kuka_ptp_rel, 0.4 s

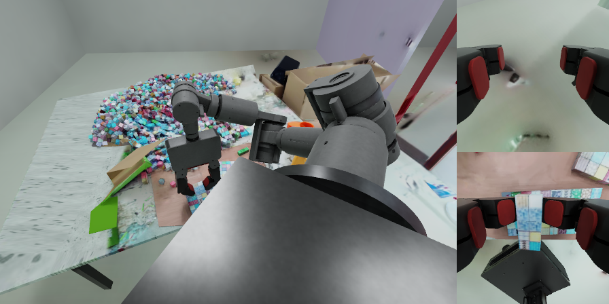R joints 142 -65 45 88 53 -110 -101, 484 -430 63, 0 0 -100, -61 -79 0, 9. L joints -82 -90 107 -97 22 45 -27, 709 427 -12, 75 2 -67, 0 -100 -3, 106. Torso joints 553. Base. Head -59 46. Camera 106 -48 816, 37 -59 -71, -85 -53 -1

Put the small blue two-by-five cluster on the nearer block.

R: PTP_REL {A1 -2.01, A2 0.06, A3 -0.81, A4 -1.18, A5 -1.44, A6 2.89, A7 -0.92}
R: GRIP(0.3)
